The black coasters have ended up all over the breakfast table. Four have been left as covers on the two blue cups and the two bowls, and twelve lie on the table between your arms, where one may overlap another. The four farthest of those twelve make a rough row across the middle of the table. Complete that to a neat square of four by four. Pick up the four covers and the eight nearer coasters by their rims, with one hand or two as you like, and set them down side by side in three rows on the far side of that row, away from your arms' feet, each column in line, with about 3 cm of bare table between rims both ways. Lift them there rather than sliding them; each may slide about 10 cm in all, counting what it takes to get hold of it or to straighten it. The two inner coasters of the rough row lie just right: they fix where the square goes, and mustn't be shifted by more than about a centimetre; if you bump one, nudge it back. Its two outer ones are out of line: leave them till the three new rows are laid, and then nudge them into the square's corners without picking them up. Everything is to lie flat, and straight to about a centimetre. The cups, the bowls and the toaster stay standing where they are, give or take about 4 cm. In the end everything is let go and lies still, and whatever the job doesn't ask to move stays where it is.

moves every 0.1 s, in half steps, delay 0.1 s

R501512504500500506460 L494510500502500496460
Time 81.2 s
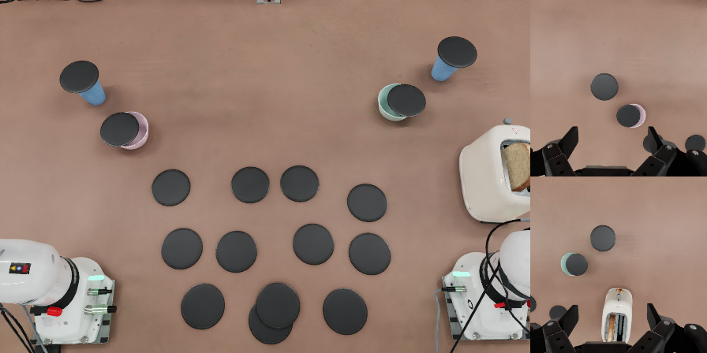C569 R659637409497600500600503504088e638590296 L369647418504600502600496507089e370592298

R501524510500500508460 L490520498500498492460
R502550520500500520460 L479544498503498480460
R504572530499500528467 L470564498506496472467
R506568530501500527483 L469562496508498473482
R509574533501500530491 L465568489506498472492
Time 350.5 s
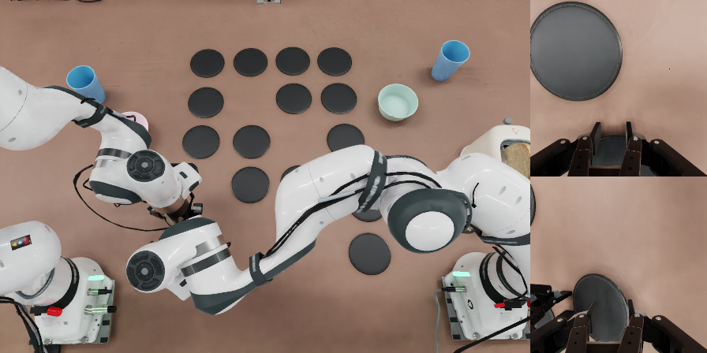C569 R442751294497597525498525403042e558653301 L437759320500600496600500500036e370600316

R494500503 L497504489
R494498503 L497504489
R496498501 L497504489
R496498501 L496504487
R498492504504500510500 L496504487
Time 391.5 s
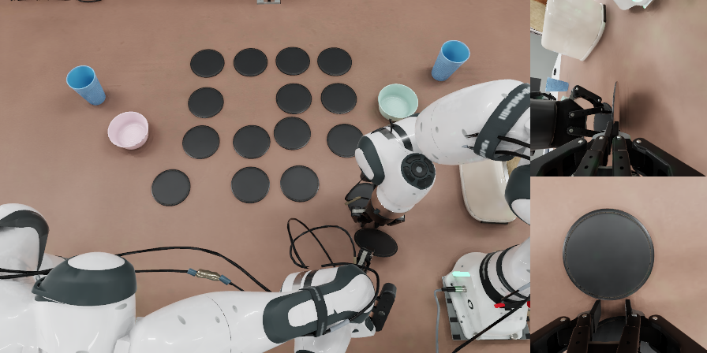C569 R567759315497600495599502489036e593603301 L563741296549556566489580441005e439633248

R509508480 L490508501
R509508480 L490508501
R509508480 L490508501
R509508480 L492508500
R509508480 L493508501
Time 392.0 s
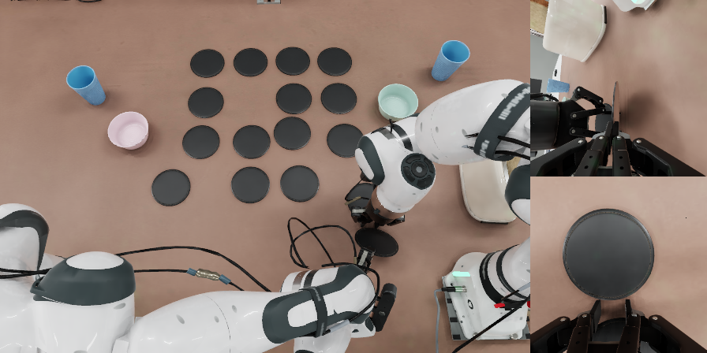C569 R567759315497600495599502489036e593603301 L563741296550556566488580441005e439632248

R508508479 L493508501
R509508480 L494506500
R509508480 L497504500
R508508479
R509508480
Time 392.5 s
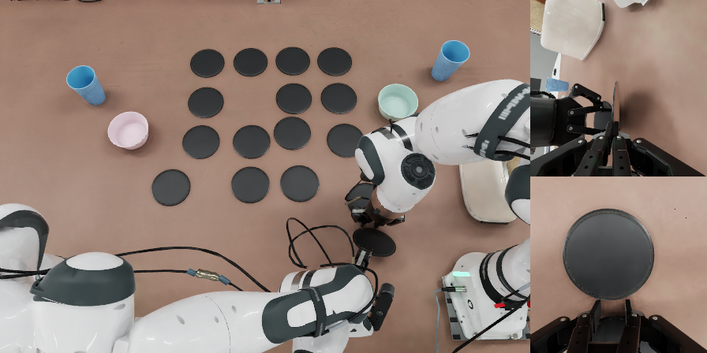C569 R567759315497600495599502489036e593603301 L562742297549556566488580441005e439632248

R509508480
R509508480
R509508480 L504498499
R509508480 L504498499
R508508479 L504498499
R509508480 L504498499
R509508480 L504498499
R504502493 L504498499
R503498506 L504498499
R503492509 L504498499
R504488510 L504498499
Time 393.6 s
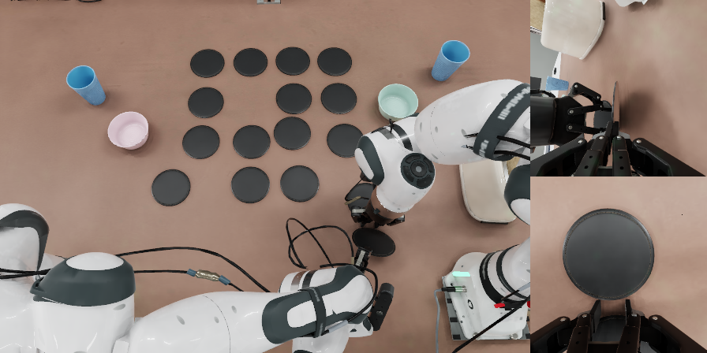C569 R567759315498600494599502488036e593603301 L562742297549556567488580441005e439632248

R504488510 L504498499
R504486507 L503498497
R504486507 L503490492
R506486506 L500480489
R506486506 L491456479500500503495
